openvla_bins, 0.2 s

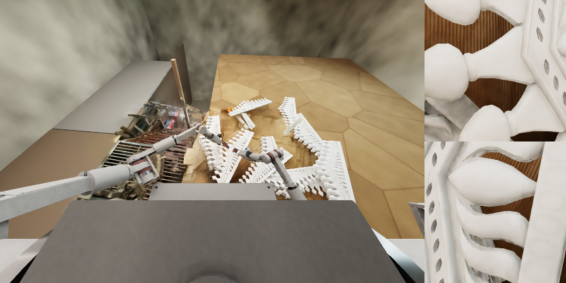R 190 89 880, -22 1 98, 86 48 19, 78. L 97 37 921, 61 40 68, 64 25 -72, 78. Base. Camera 948, 0 -59 -81

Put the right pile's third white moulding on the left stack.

128 127 128 128 128 128 255 128 128 128 128 128 128 255 128 128 128
